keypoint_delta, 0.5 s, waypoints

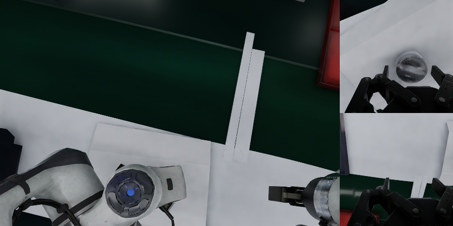R 263 696 -28, 0 100 0, -99 0 11, 88. L -58 826 -11, 0 100 0, -81 0 59, 88. Camera 898, 0 98 21, 100 0 0

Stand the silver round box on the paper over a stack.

R500500500 L498401499495500501502500496
